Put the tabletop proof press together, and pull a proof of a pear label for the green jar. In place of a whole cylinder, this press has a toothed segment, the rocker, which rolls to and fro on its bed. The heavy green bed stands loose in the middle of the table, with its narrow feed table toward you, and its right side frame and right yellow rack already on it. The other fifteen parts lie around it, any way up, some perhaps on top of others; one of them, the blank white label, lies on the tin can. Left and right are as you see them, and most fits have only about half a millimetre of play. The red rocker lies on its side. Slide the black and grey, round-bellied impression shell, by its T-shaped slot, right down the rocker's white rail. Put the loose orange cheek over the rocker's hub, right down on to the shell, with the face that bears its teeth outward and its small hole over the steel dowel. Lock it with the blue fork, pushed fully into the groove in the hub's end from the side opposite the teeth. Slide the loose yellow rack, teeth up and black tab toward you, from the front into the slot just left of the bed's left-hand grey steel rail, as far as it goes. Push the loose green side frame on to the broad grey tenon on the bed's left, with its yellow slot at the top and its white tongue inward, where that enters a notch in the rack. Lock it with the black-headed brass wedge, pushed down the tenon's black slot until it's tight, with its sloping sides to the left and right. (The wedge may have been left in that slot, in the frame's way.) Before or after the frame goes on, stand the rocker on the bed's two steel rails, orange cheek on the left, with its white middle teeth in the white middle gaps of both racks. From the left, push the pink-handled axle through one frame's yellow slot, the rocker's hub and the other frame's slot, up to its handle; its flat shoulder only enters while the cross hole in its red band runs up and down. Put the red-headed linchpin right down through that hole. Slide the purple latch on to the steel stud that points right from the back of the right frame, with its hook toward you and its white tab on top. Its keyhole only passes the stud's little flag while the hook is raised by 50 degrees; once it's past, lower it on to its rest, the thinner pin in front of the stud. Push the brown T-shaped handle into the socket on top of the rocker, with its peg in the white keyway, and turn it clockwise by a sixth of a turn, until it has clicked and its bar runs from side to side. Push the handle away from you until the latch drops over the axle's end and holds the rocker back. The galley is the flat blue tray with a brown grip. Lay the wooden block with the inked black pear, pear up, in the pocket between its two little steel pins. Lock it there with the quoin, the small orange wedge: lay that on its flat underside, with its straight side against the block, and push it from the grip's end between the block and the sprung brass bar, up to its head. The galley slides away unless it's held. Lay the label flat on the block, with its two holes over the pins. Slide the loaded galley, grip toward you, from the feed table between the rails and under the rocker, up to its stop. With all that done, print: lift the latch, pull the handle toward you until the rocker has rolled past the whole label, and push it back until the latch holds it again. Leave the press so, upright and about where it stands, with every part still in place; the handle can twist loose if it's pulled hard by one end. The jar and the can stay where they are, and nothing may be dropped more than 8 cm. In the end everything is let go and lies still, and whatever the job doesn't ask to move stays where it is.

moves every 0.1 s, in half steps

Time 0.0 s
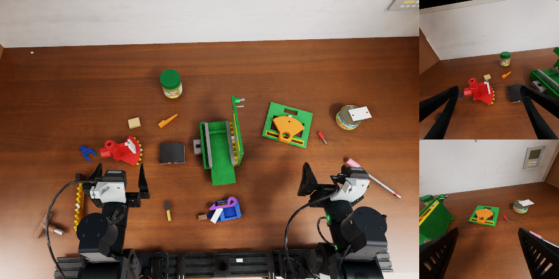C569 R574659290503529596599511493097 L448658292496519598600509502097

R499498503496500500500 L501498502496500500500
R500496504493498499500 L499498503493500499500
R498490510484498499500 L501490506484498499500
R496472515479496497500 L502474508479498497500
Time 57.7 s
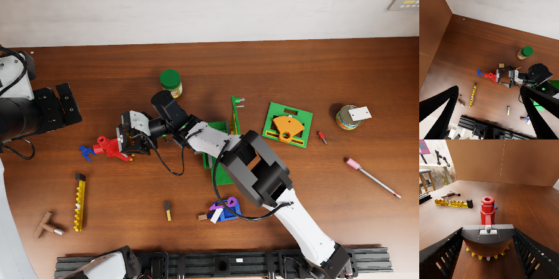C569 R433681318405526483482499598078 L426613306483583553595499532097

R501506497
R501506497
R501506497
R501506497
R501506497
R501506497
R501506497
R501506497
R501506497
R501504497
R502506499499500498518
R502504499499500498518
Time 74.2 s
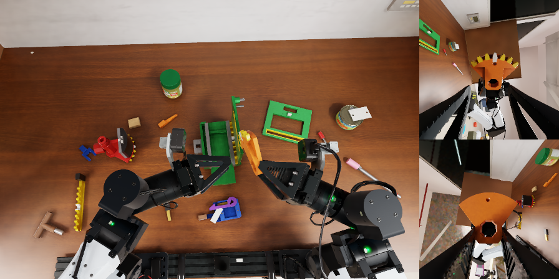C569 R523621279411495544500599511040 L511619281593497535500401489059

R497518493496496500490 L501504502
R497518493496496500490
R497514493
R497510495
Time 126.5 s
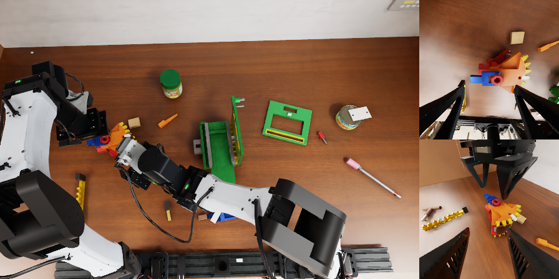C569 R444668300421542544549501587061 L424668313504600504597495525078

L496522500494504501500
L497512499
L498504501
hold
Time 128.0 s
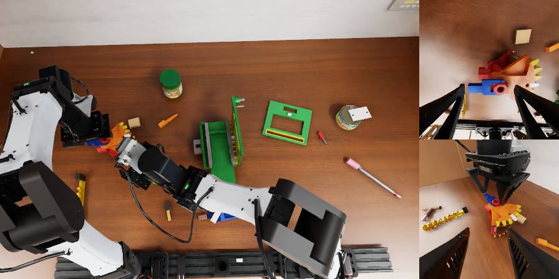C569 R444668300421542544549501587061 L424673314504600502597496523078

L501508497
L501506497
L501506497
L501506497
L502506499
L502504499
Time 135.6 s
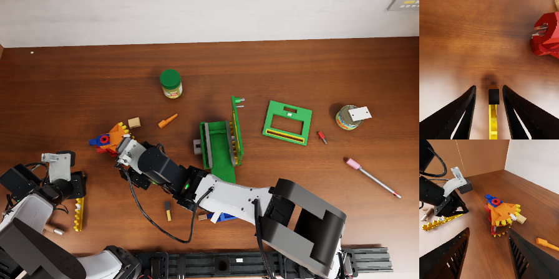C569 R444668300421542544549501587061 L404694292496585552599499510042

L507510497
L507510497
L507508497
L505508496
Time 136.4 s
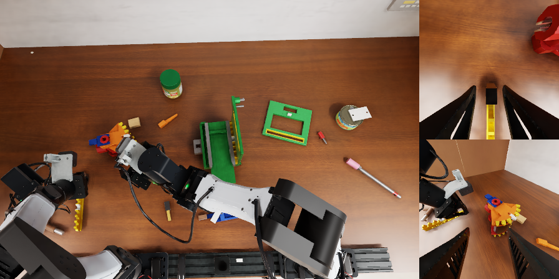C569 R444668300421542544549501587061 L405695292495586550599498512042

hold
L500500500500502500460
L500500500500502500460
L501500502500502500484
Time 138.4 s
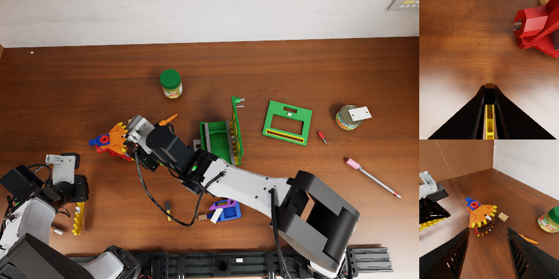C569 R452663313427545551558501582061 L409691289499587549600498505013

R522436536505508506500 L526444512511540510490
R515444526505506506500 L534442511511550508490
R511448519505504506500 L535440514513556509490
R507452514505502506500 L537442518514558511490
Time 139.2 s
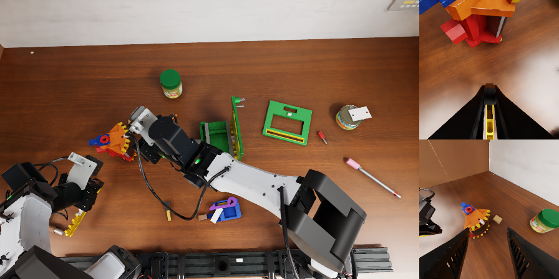C569 R454657316428544554560501580061 L425685283525588541590494456013

R503474505 L543482511514558507490
R503494501 L545488510513558505490
L545496507511558504490
R500504500 L543502506510554502490
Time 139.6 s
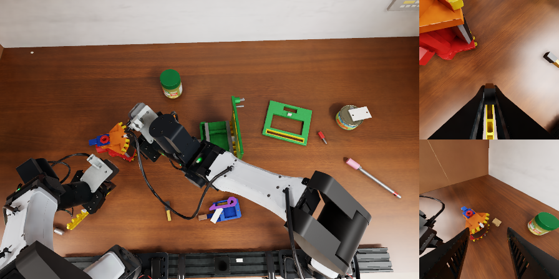C569 R454655317427542554560501580061 L433686281536588532574495433013

R500504500 L540504505510550502490
R500504500 L528500507509536500490
R500504500 L522504505508528498490
R500504500 L518510505506522499490
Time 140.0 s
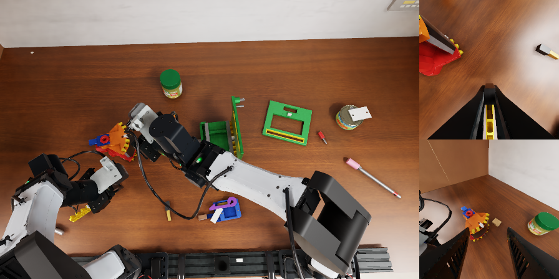C569 R454655317427542554560501580061 L437688281540588526560496420013

R500504500 L517514503505518497490
R500504500 L514516502505512497490
R500504500 L513516498503508496490
L513516498503506496490
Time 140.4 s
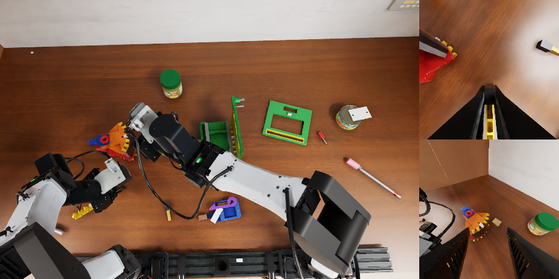C569 R454655317427542554560501580061 L438691281542588524556496417013

R500504500 L511514499503506496490
L509514500503504496490
L509514500
R500504500 L509508500
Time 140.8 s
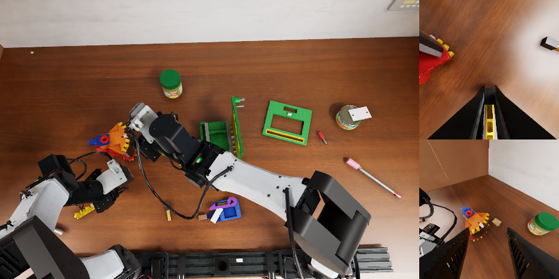C569 R454655317427542554560501580061 L438694281542588524555496417013

L508504498
L507500501
L507500501
L507500501
L507500501
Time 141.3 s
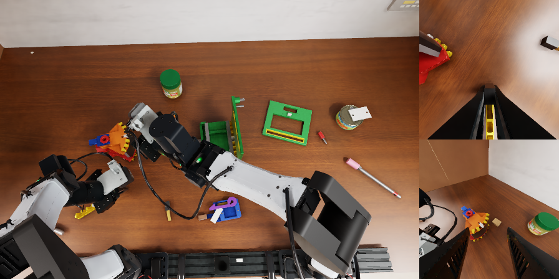C569 R454655317427542554560501580061 L438694281542587524555496417013

L507498501
L504498500
hold
hold
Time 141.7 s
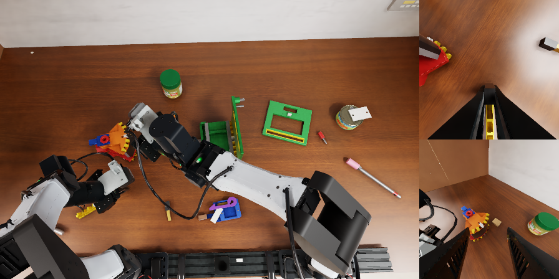C569 R454655317427542554560501580061 L439694281544587524554496416013

hold
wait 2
L500502500
L500504500
L500506500
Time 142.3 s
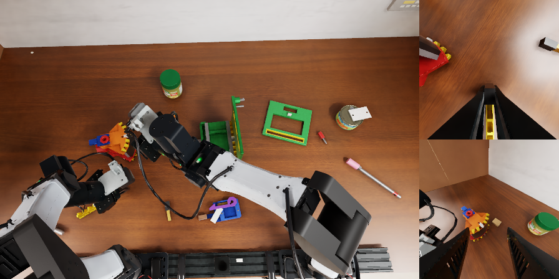C569 R454655317427542554560501580061 L439694281544587525554497416013

L500508500
L500506500
hold
hold
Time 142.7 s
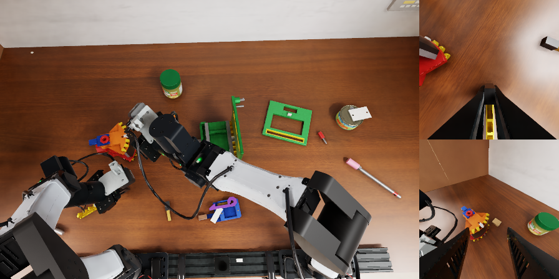C569 R454655317427542554560501580061 L439695281544587525554497416013

hold
L500502500500500500538
L500502500500500500538
L500502500500500500524
hold
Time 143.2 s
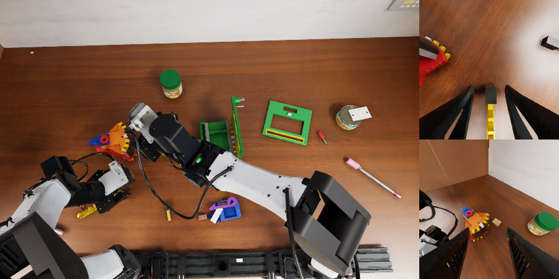C569 R454655317427542554560501580061 L439695281544587525554497416049

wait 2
L500496500
L498492501
L491482500504500503500
L483470501510500506500
L478454500513500509500
L468442502517498512500
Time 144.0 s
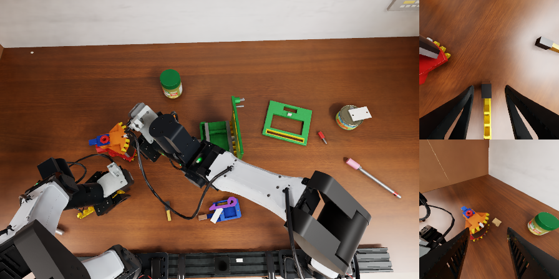C569 R454655317427542554560501580061 L438693279543587525554498416049

L467442505514492511500
L467442509511486510500
L470448512503476505500
L474452515496466500500
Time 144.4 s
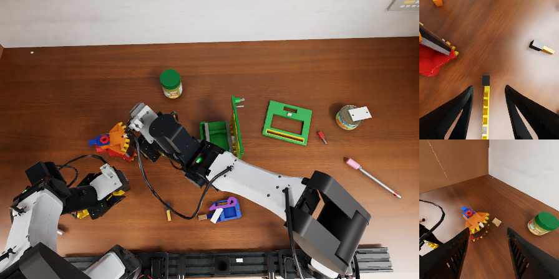C569 R454655317427542554560501580061 L437687278541587529559499419049

L476458516489456496500
L478460515484450494500
L479460512481448493500
L479462512481448493500
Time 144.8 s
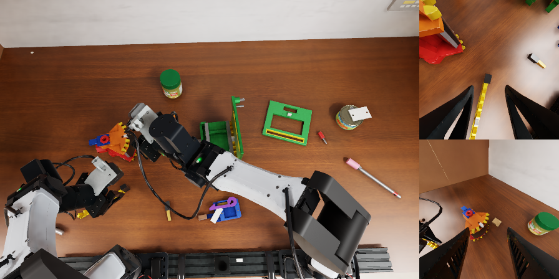C569 R454655317427542554560501580061 L437683278540587529575487435049

L481462511480446496500
L481462511480446496500
L481464511480446496500
L481468511480446496500
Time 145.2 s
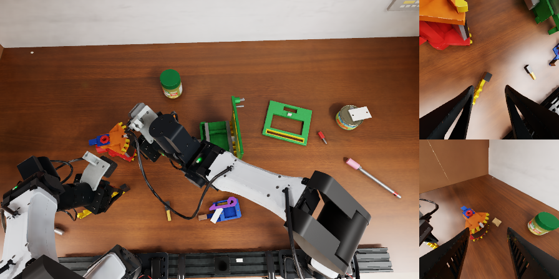C569 R454655317427542554560501580061 L437680279538588528587476457049

L483472510482446495500
L483474510483446497500
L485476511483446497500
L485476511481446498500
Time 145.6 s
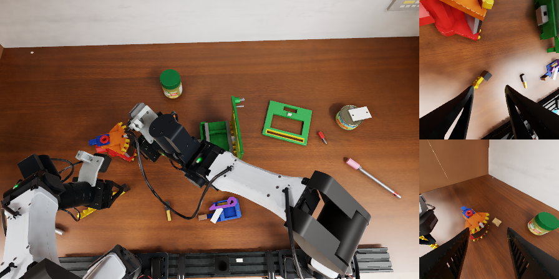C569 R454655317427542554560501580061 L438679279537589527593467482049

L483478510483444497500
L481478511484444499500
L483478510484444499500
L485478510481444498500
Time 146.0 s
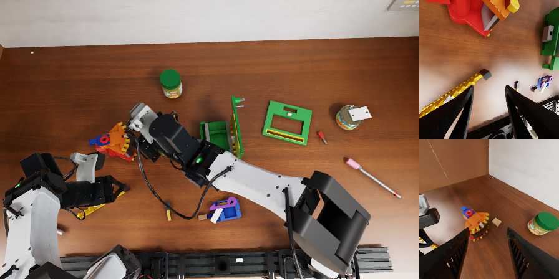C569 R454655317427542554560501580061 L438679280535590526592462510049

L484478508481444498500
L482478509482444500500
L481478511484444499500
L481478511484444499500
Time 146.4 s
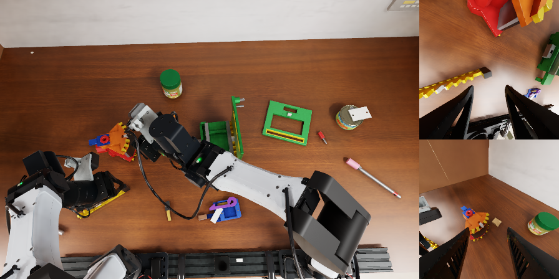C569 R454655317427542554560501580061 L438679281533591525584460537049

L481476511484444499500
L481476511483444501500
L481478511483444501500
L480478509482444500500
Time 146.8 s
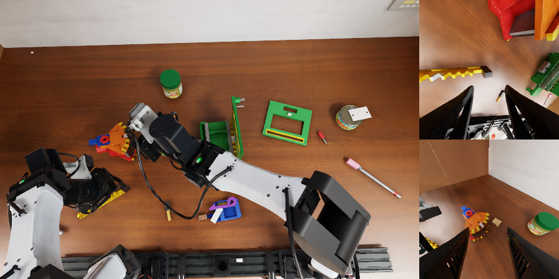C569 R454655317427542554560501580061 L438679282531592523569461561049

L482478509482444500500
L483478510482444500500
L482482509482444500500
L480482509482444500500
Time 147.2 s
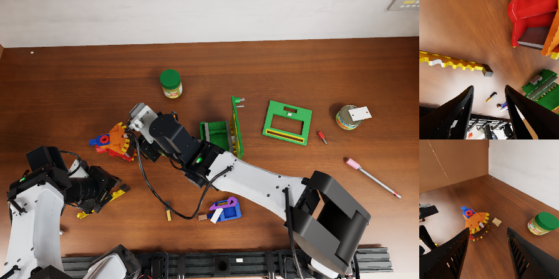C569 R454655317427542554560501580061 L438678282530593522550466580049

L482482509481444498500
L482484509481444498500
L482484509479444499492
L484484508479444499492
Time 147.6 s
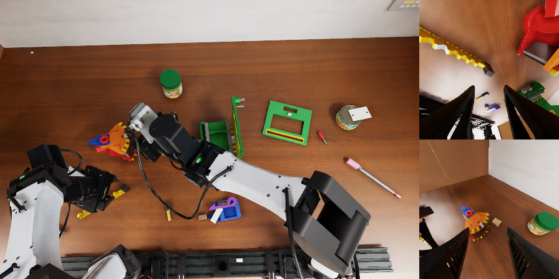C569 R454655317427542554560501580061 L437678283529594519526473593044

L482482509480444500495
L481482507480442500500
L482482509483442501500
L482482509483442501500
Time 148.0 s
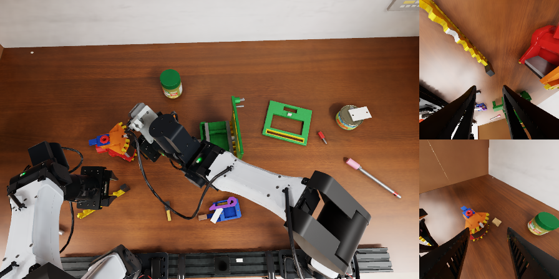C569 R454655317427542554560501580061 L437678283528594518500482598042

L484480508481442502500
L481478507482442504500
L481480507482442504500
L481480507482442504500
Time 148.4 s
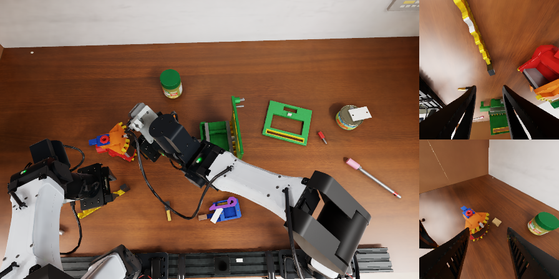C569 R454655317427542554560501580061 L436677283527595515474492596042

L484486508485444505500
L485492510485446505500
L485500510487458506500
L486506507490468507500
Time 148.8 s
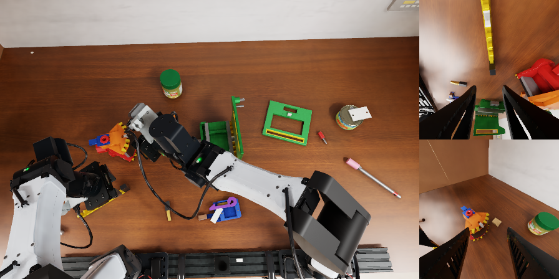C569 R454655317427542554560501580061 L436678284526596514453500588042

L486510509494476507500
L488508503494482507500
L494514496492488506500
L493518494492492506500
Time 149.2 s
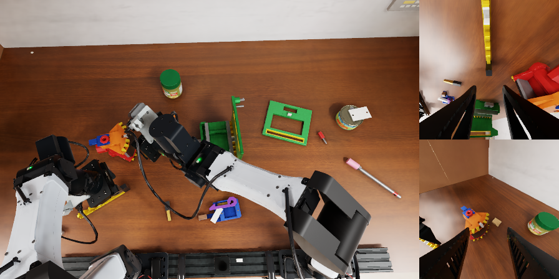C569 R454655317427542554560501580061 L436679286525596516447500585042

L493518494494494505500
L492512493494494507500
L492508493494496507500
L490504494494496507500
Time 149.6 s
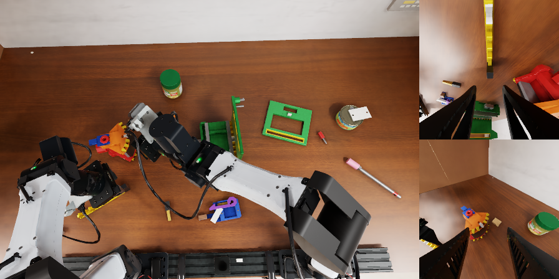C569 R454655317427542554560501580061 L436681285525596515446501584042

L489502496496496506500
L489502496496496506500
L489502496497496508500
L489502496496496506500
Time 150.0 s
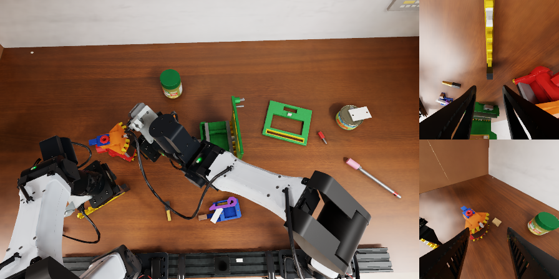C569 R454655317427542554560501580061 L435681285523596514445501584042

L492502497
L496500497
hold
hold
